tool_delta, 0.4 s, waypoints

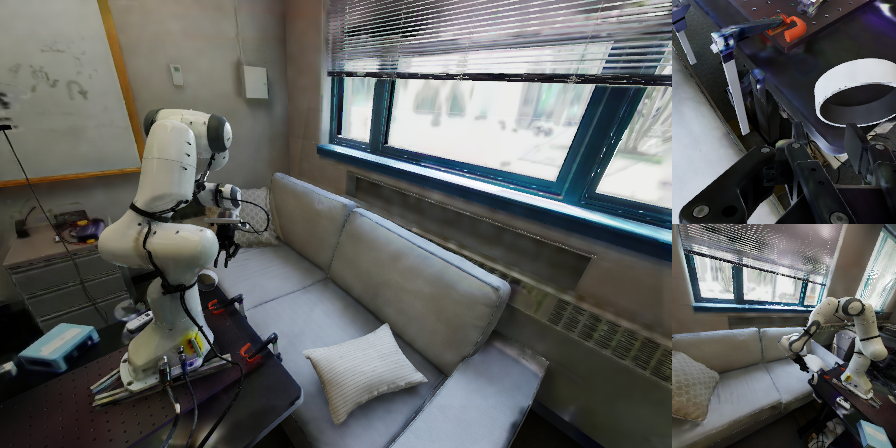R -437 643 900, 4 66 -75, -100 0 -6, 36. Camera 1043, 2 44 90, 100 -5 0

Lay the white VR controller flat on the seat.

R511501560501499499499
